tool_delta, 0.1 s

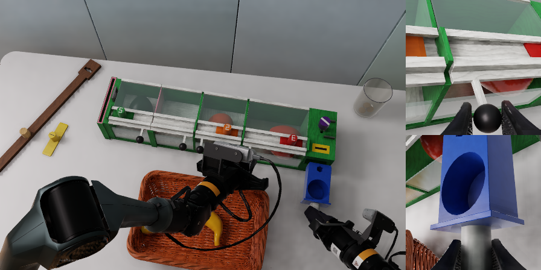R 240 874 209, -42 53 74, 69 71 -11, 20. L 99 846 324, 58 49 65, 81 -42 -41, 18. Camera 939, 0 91 41, 100 0 0

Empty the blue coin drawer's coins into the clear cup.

R497500500500499501487 L500500500500500500494
